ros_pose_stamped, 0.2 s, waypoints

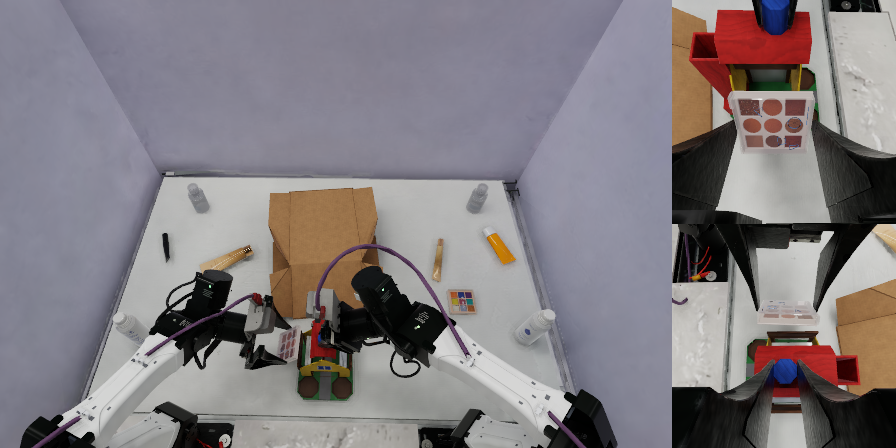R 170 7 196, 1 85 -53, 100 -1 0, 20. L 174 88 148, -5 -93 -36, -100 4 4, 71. Camera -86 -35 980, 56 2 -83, 2 -100 -1
right_pose: {position: {x: 0.1697, y: 0.0069, z: 0.1965}, orientation: {x: -0.621, y: -0.614, z: -0.345, w: 0.343}}
right_gripper: {position: 0.0196}
left_pose: {position: {x: 0.1738, y: 0.0879, z: 0.1476}, orientation: {x: 0.582, y: -0.585, z: 0.379, w: 0.418}}
left_gripper: {position: 0.0714}

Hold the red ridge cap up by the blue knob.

right_pose: {position: {x: 0.1684, y: 0.0061, z: 0.2046}, orientation: {x: -0.620, y: -0.609, z: -0.351, w: 0.348}}
right_gripper: {position: 0.0000}
left_pose: {position: {x: 0.1827, y: 0.0770, z: 0.1466}, orientation: {x: 0.593, y: -0.602, z: 0.371, w: 0.384}}
left_gripper: {position: 0.0305}
